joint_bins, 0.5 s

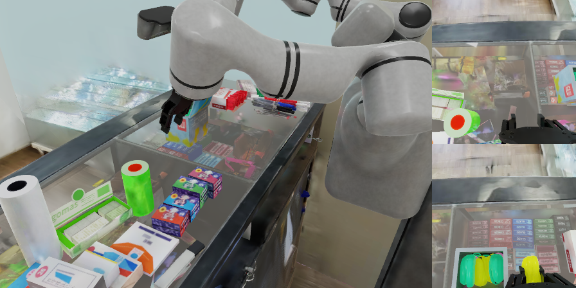R joints 95 81 -118 -56 -108 -98 232, 479 -76 127, 34 0 -94, -1 -100 0, 24. L joints -72 -62 103 100 98 108 -242, 398 184 144, 38 -1 -92, -2 -100 0, 41. Camera 9 683 463, 42 -75 -51, -87 -49 0

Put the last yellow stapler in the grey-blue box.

135 137 124 128 122 133 139 52 128 129 128 129 127 128 128 171
